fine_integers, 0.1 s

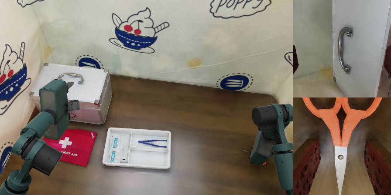R 472 -421 16, 1 0 -100, -91 42 -1, 29. L 551 216 241, 86 -10 -50, -49 5 -87, 60. Camera 63 -44 924, 58 2 -82, 4 -100 0
47232,-42129,1605,-16942,26408,-90,2949,55115,21559,24054,-15119,16821,-9860,5976

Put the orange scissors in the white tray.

47230,-42125,1289,-16912,26456,-121,3012,55136,21774,23778,-15111,16835,-9802,5970
